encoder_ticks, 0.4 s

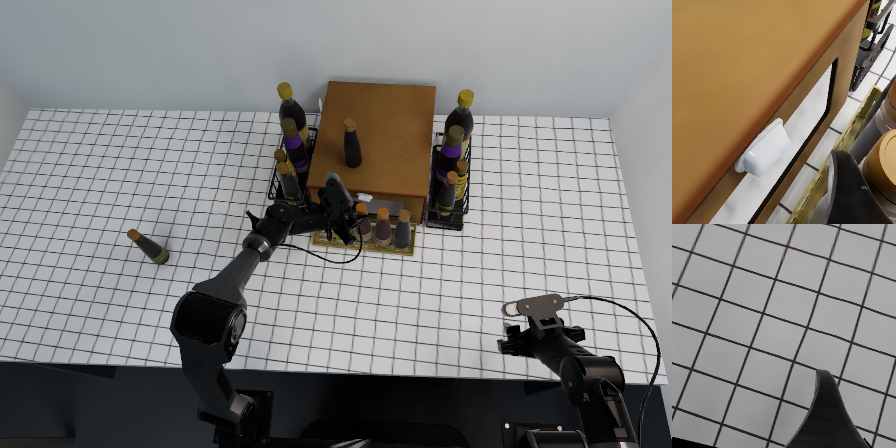R joints 7 48 -36 10 50 -12, 205 -251 178, 50 15 -85, 26 -96 -1, 50. L joints -15 108 -72 -74 39 100, 438 77 157, 44 -69 -57, -85 -53 -1, 26. Camera -6 2 1029, 42 13 -90, 11 -99 -10
2127,2591,1643,2157,2622,1908,50,1875,3277,1234,1201,2491,3184,26

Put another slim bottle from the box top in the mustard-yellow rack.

2127,2591,1643,2157,2622,1908,50,1876,3301,1255,1154,2475,3242,0
